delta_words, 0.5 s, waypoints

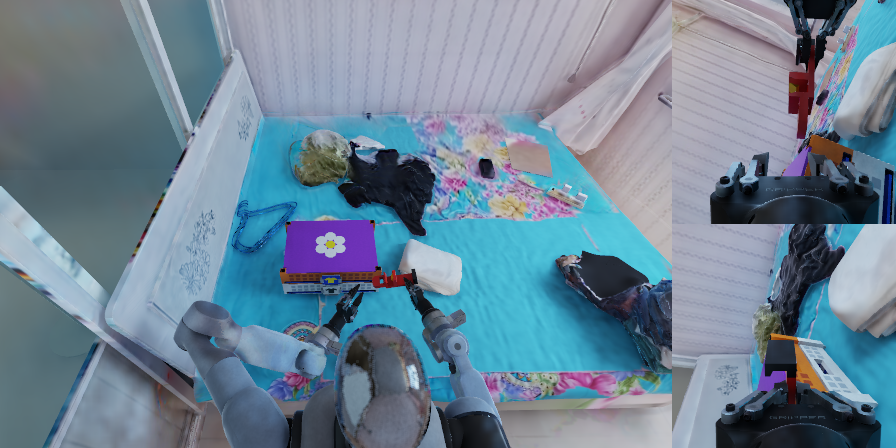R 247 1016 647, -29 26 92, 24 95 -19, 9. L 81 1025 610, 56 -4 83, 33 93 -18, 43. Camera 1236, 0 74 67, 100 0 0

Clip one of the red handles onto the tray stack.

R left 18 up 2 away 5 tipaway 1 ccw 3 tipright 2 close 9 L right 12 down 11 near 5 tipaway 2 cw 2 tipleft 3 close 1
